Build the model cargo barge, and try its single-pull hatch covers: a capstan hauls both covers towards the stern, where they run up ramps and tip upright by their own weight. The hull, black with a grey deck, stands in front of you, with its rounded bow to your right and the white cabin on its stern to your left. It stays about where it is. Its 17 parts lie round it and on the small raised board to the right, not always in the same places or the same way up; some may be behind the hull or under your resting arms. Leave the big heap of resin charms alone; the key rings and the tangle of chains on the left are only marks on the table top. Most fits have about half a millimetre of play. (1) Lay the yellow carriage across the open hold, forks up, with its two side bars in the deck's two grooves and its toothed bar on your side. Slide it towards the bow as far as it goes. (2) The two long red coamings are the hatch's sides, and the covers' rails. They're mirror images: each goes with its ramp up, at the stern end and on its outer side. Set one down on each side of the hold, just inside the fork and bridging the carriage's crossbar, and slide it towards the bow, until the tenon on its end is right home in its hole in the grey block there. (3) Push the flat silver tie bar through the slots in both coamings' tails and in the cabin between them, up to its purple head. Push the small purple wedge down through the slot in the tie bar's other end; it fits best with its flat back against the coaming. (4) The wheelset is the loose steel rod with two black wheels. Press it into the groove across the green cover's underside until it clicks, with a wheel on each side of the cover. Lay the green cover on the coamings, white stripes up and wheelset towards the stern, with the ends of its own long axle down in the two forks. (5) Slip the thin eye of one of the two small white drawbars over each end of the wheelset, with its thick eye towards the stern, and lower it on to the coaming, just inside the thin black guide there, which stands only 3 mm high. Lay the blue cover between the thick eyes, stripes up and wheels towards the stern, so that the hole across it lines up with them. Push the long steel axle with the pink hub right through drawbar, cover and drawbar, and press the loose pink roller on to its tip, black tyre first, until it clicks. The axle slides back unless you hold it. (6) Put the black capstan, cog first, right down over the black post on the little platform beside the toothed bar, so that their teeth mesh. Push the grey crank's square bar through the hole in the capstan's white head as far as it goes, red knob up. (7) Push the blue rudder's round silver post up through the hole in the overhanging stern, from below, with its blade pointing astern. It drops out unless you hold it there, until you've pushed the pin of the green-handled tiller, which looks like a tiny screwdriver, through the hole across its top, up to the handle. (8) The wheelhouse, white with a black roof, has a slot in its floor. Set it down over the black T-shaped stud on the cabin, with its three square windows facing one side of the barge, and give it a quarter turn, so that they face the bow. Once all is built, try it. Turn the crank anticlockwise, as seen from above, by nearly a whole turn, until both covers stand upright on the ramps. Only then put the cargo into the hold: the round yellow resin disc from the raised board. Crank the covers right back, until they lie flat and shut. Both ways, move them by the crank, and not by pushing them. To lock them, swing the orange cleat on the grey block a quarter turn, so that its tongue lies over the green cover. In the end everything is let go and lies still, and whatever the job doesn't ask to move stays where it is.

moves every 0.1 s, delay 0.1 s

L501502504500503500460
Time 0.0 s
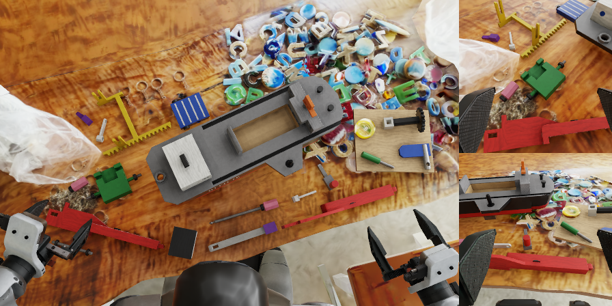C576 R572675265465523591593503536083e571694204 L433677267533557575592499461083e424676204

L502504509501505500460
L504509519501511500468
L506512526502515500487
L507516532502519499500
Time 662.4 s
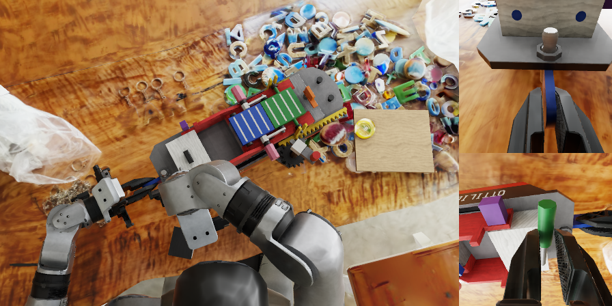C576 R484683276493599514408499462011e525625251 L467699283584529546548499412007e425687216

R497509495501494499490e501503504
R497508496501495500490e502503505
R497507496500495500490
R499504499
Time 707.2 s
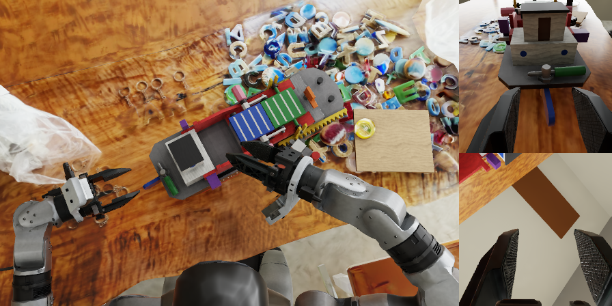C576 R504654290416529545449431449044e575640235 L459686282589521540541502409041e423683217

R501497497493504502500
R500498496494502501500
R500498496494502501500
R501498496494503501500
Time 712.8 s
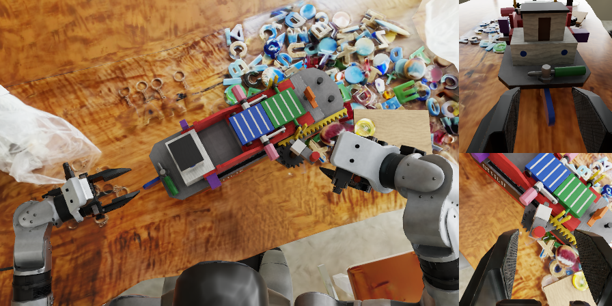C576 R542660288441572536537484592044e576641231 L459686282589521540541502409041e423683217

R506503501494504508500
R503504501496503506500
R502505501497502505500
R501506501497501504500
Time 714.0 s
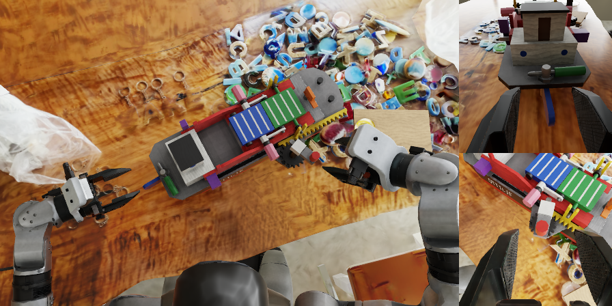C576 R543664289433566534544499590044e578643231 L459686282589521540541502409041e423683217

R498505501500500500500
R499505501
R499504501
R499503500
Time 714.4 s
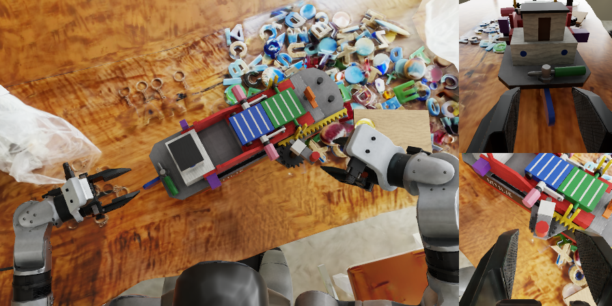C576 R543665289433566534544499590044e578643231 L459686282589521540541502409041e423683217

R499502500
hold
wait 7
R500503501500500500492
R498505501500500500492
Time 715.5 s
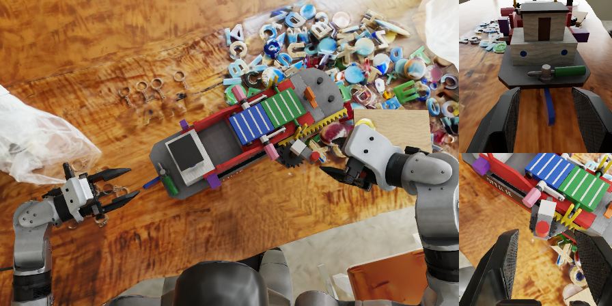C576 R543666289433566534544499590041e578643231 L459686282589521540541502409041e423683217

R497507501499500501495
R496508501
R496508501
R496507501
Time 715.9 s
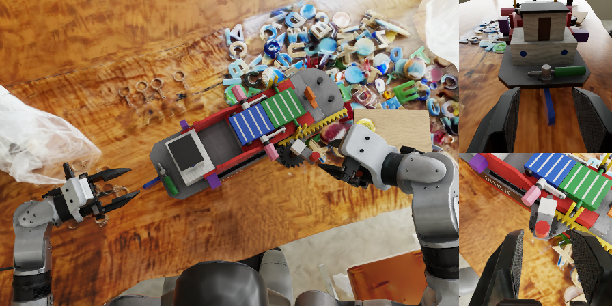C576 R542669290433567533544500590036e578644231 L459686282589521540541502409041e423683217

R497504501
R498503501
R498504501
R497505501
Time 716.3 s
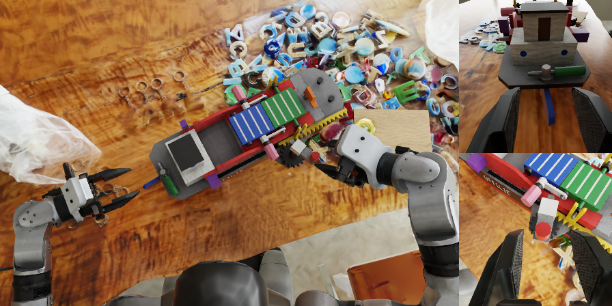C576 R541670290433566533544500590036e578644231 L459686282589521540541502409041e423683217

R497504501
R497503500
R497503500
R497504500
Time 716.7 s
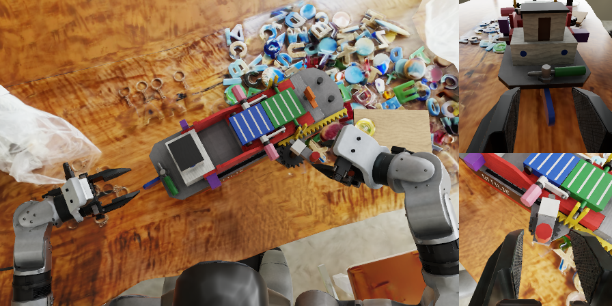C576 R540672291433566533544500590036e578644231 L459686282589521540541502409041e423683217

R498504501
R498504501
R498503501
R497503501
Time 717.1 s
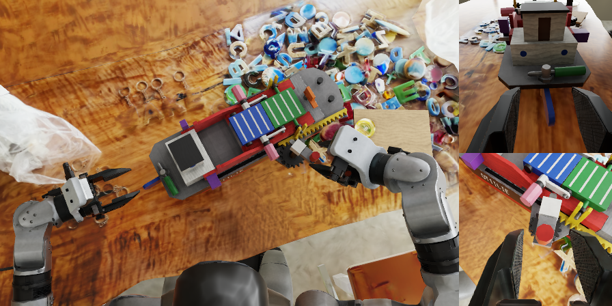C576 R539674291433566533544500590036e578644231 L459686282589521540541502409041e423683217

R497503501
R498502501
R499502500
R498502500
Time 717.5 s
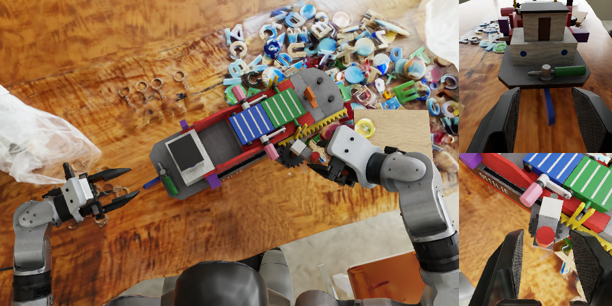C576 R539675291433567533544500590036e578644232 L459686282589521540541502409041e423683217

hold
hold
hold
hold
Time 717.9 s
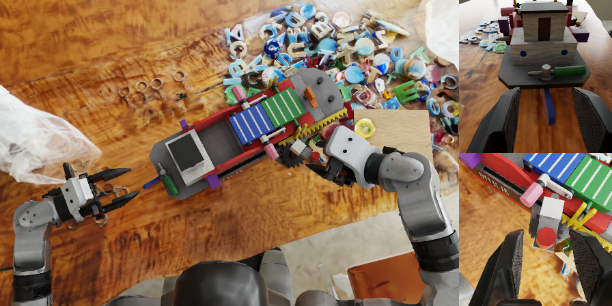C576 R538675291433566533544500590036e578644232 L459686282589521540541502409041e423683217

R500499500500500500464
R501500500500500500464
R501500500500500500479
R501500500500500500487
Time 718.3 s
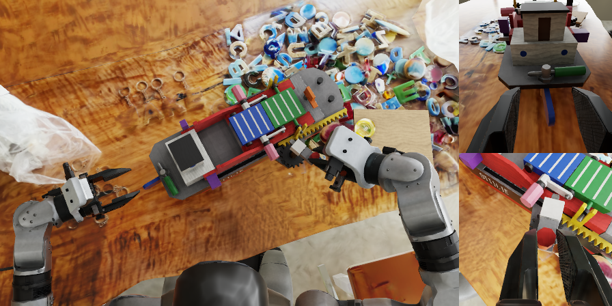C576 R538675291433566533544500590014e578644232 L459686282589521540541502409041e423683217

R501500501500500500487
R501500501500501500487
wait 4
R502500502
R503500505
R504500510
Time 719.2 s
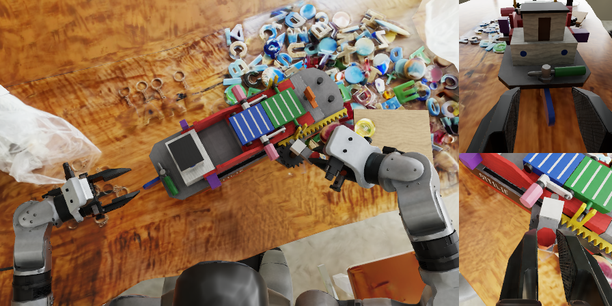C576 R539675292433566533545500589014e578644233 L459686282589521540541502409041e423683217

R505500513
R504500515
R501500513
R499500509
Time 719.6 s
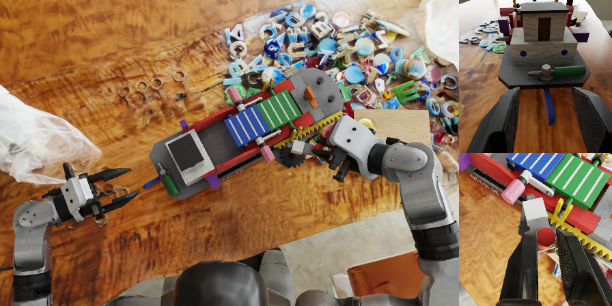C576 R540675296433566534545500589014e577643235 L459686282589521540541502409041e423683217

R498501508
R498501508
R498501508
R497501507
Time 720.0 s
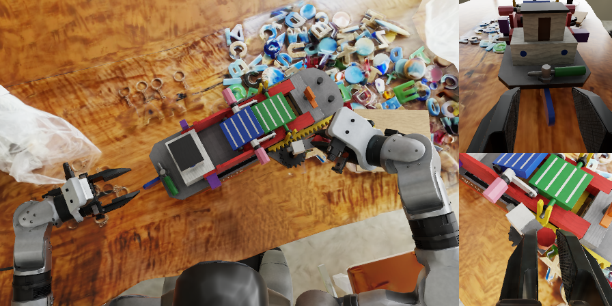C576 R539675299433566534545499589014e575642238 L459686282589521540541502409041e423683217

R497501506
R496501506
R497501505
R497501504
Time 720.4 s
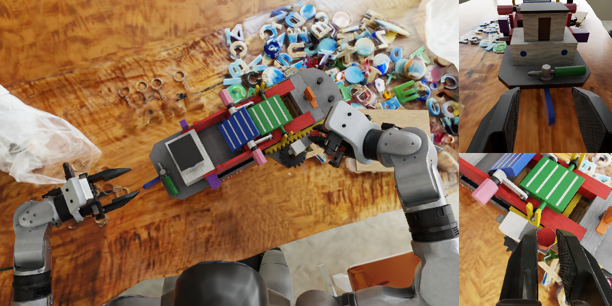C576 R538675302433566534545499589014e574642240 L459686282589521540541502409041e423683217

R497501504
R496501503
R496501503
R496501503
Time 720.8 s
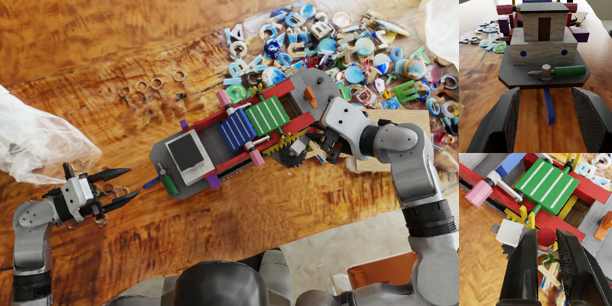C576 R537675303433566534545499589014e573641242 L459686282589521540541502409041e423683217

R497501502
R497501502
R497501502
R496501502
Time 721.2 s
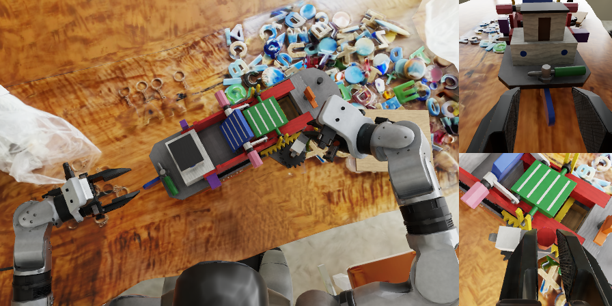C576 R536675304433566534544499590014e573641243 L459686282589521540541502409041e423683217

R497501501
R497501501
R496501501
R496501500
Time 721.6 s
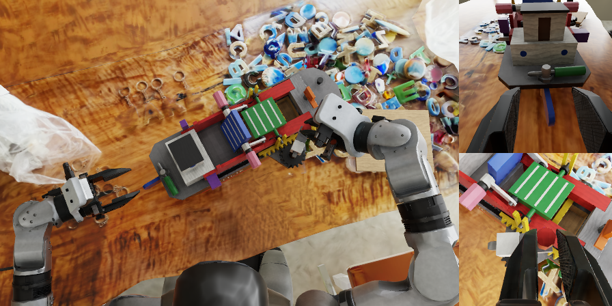C576 R535675304433566534545499590014e572641243 L459686282589521540541502409041e423683217

R497501500
R498501499
R499501499
hold
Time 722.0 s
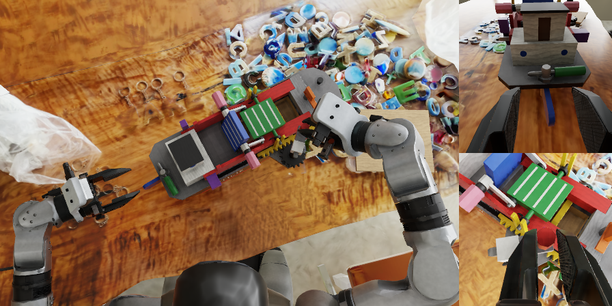C576 R534675304433566534545499589014e572641244 L459686282589521540541502409041e423683217

hold
hold
R496501500
R493502501
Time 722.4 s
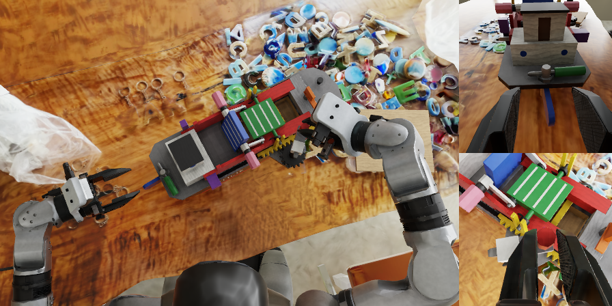C576 R534675304433566534545499589014e572641244 L459686282589521540541502409041e423683217

R489502500
R487502499
R487502497
R487502495
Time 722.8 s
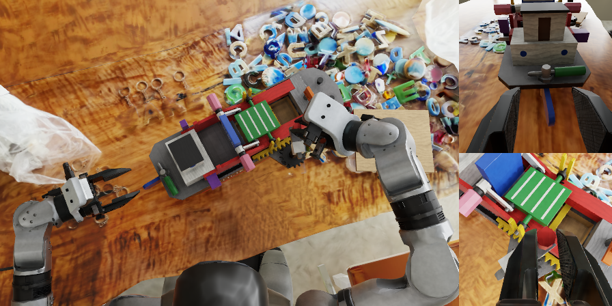C576 R529675304432566533544500590014e571640244 L459686282589521540541502409041e423683217

R489503493
R490503491
R492502490
R492502488
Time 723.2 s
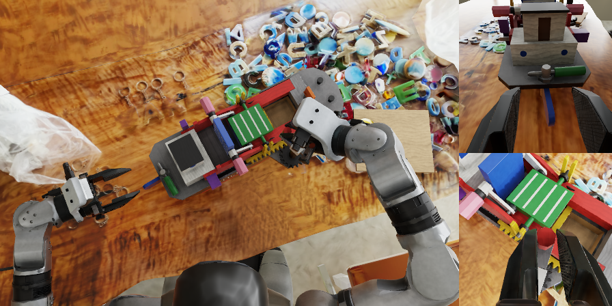C576 R526675302433566534544499590014e572640243 L459686282589521540541502409041e423683217

R494502486
R496502485
R498502485
R500502485500499499490
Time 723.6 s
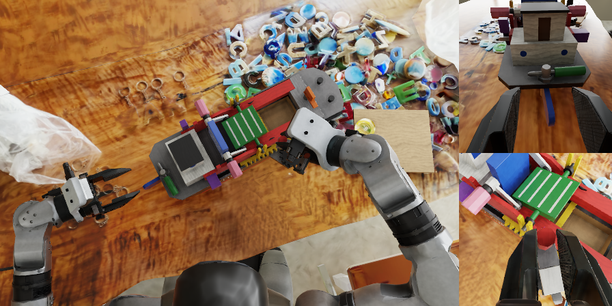C576 R524675298433566534545499589014e573640241 L459686282589521540541502409041e423683217

R501502489
R502501491
R503501491
R504501491
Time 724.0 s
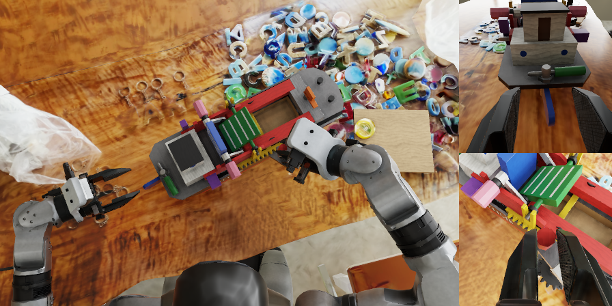C576 R524675294433566534544499590014e575641238 L459686282589521540541502409041e423683217

R505501492
R505501493
R506501494
R505501495
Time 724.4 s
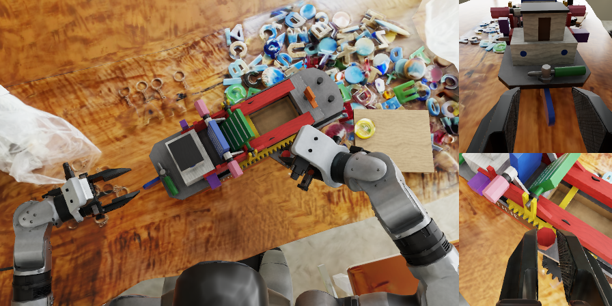C576 R526675291433566534544499590014e576642235 L459686282589521540541502409041e423683217

R505501496
R506501497
R506501497
R506500498
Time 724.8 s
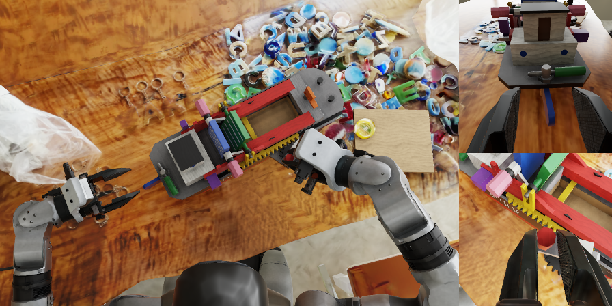C576 R527675290432566534544499590014e577642234 L459686282589521540541502409041e423683217

R506501498
R505501498
R505501499
R505500499
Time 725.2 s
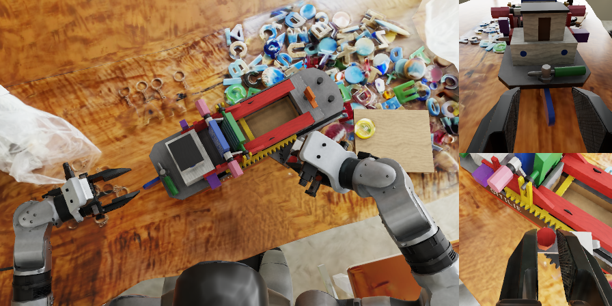C576 R529675289432566534544499590014e577643233 L459686282589521540541502409041e423683217

R506500499
R506500499
R506500500
R506500501
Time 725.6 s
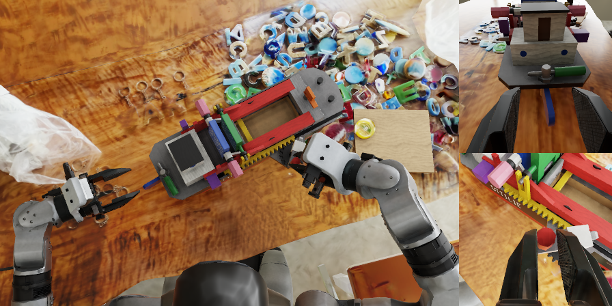C576 R530675289433566533544499590014e578643232 L459686282589521540541502409041e423683217

R505500502
R505500502
R503500502
R503500502
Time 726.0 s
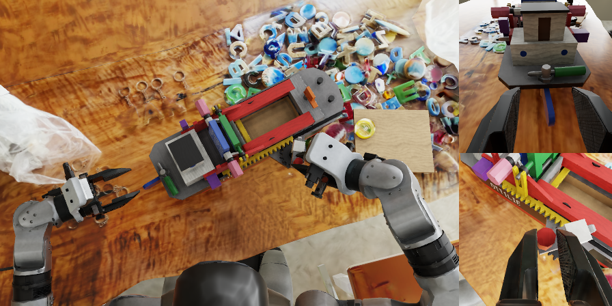C576 R531675289433566533543499590014e578644232 L459686282589521540541502409041e423683217

R502500502
R502500502
R502500501
R502500501
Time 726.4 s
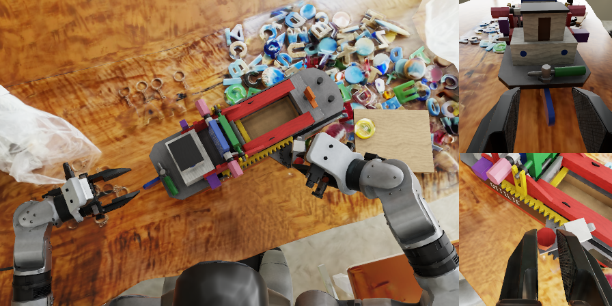C576 R531675289433566533544499590014e578644232 L459686282589521540541502409041e423683217

R502500502
R501500501
R502500501
R501500501
R501500501
R501500501
hold
R502500501
R503500501
R503500501
R504500502
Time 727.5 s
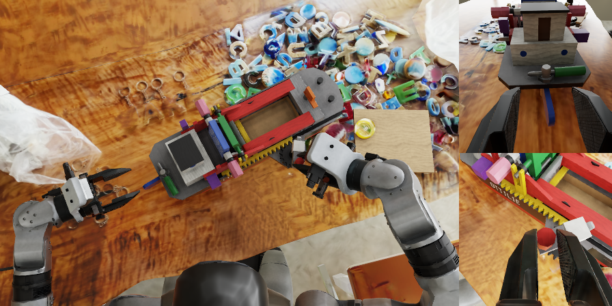C576 R531675289433566533543499590014e578644232 L459686282589521540541502409041e423683217

R503500502
R504500502
R503500501
R502500501
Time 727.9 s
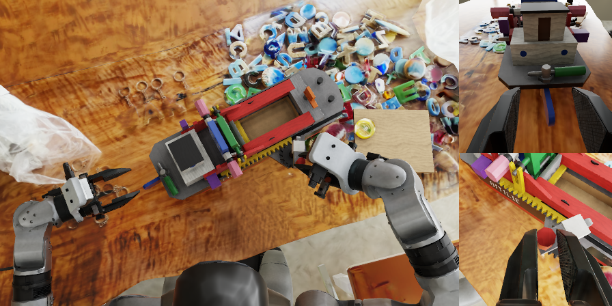C576 R532675289433566533543499590014e578644232 L459686282589521540541502409041e423683217

R501501501
hold
hold
hold
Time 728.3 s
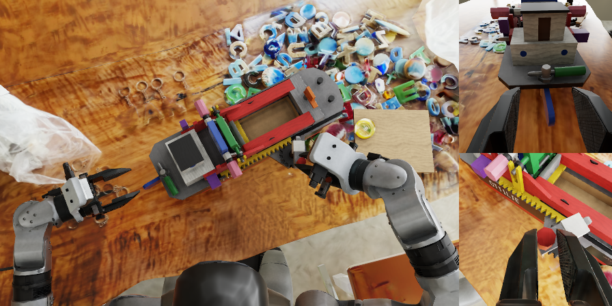C576 R532675289433566533543499590014e578644231 L459686282589521540541502409041e423683217

R501500501500501500523
R501500501500501500523
R501500501500500500517
hold
hold
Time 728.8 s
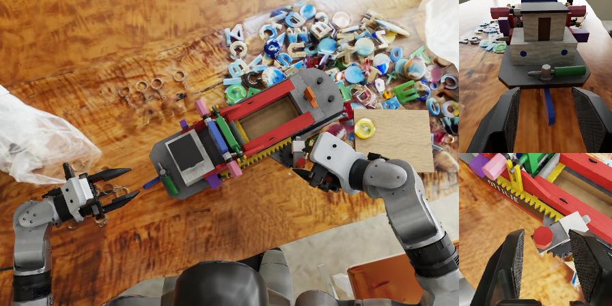C576 R533676289433566534544499590035e578644231 L459686282589521540541502409041e423683217

hold
hold
R500498500
R501496499
R503491498
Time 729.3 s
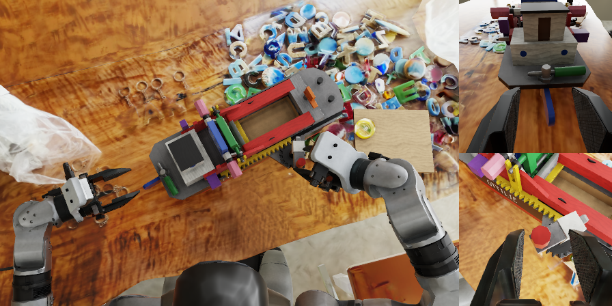C576 R533675289433566533544499590035e578644231 L459686282589521540541502409041e423683217

R505486498
R508484498501501500500
R510484499500502500500
R511485499
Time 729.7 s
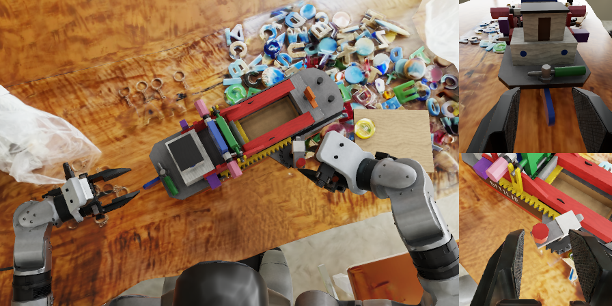C576 R535671288433566534544500590035e578644231 L459686282589521540541502409041e423683217

R512491502500504499538
R514497505500505499538
R515502507499506499524
R516503507499506499505
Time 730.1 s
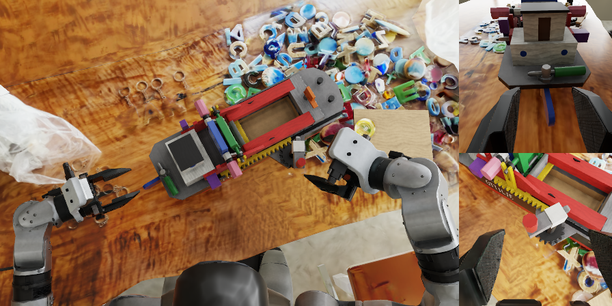C576 R540669290435567536549500587072e578644230 L459686282589521540541502409041e423683217

R516505507499506498500
R511503504499504499500
R510505505499504499500
R511506505499504499500
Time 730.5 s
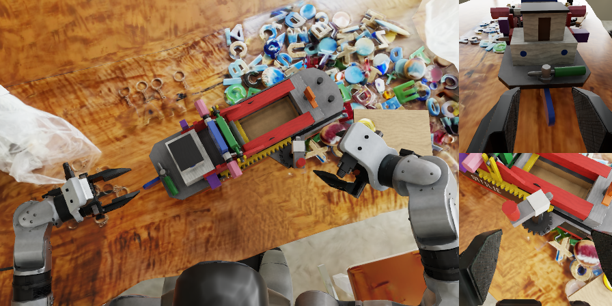C576 R544671291438568539554500584072e578644231 L459686282589521540541502409041e423683217

R513508507499505498500
R514508508499505498500
R514508508499506498500
R513508508499506499500
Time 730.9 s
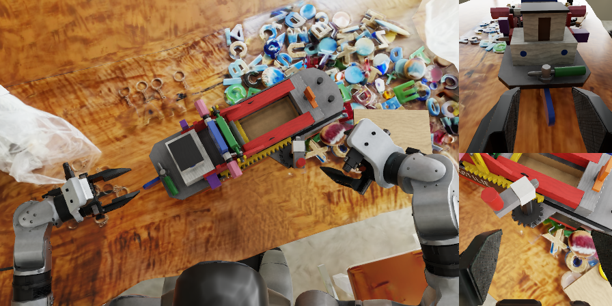C576 R549674294442570541559501581072e578644231 L459686282589521540541502409041e423683217

R513508508499506499500
R512507507499505499500
R512507507500505498500
R512507507500505498500
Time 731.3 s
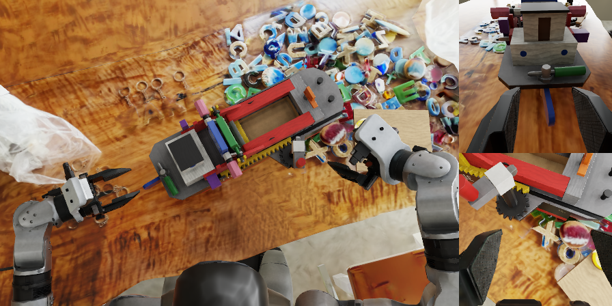C576 R553677296446572544564502577072e578644232 L459686282589521540541502409041e423683217

R513508508499505498500
R513508508499505499500
R514508508499505499500
R513507508500505499500
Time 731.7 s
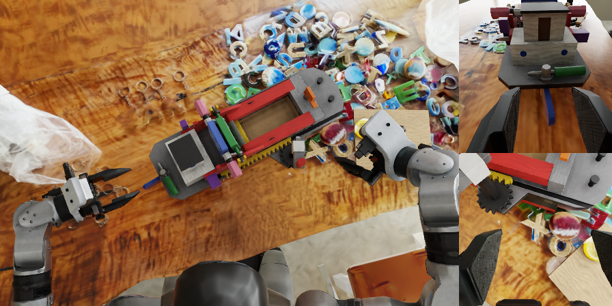C576 R558680298450574545569502573072e578645233 L459686282589521540541502409041e423683217

R513507508500506498500
R512506507500505499500
R511506507499505499500
R512506508499505499500
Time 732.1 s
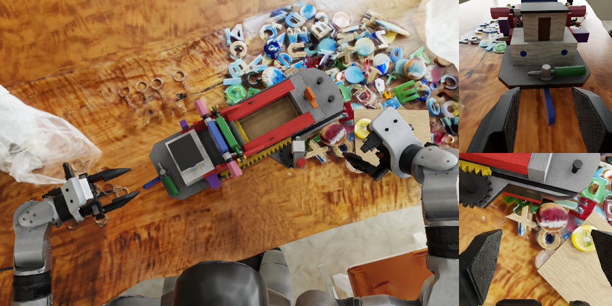C576 R563683301455575548573501568072e578645235 L459686282589521540541502409041e423683217

R512506508499505499500
R513507508500506499500
R512507508500506499500e501506506
R512506508500506500500
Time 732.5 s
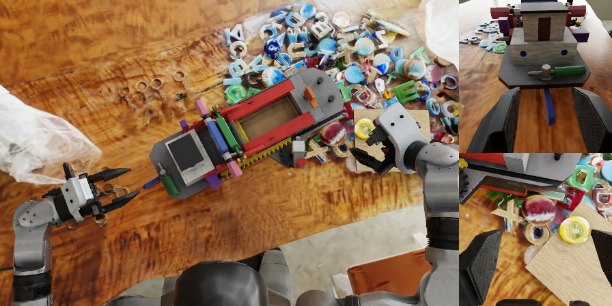C576 R567687303459577548578502563072e577645237 L459686282589521540541502409041e423683217

R511502509501505499500
R509497511503504499500
R509502508501504499500
R508504507501504500500
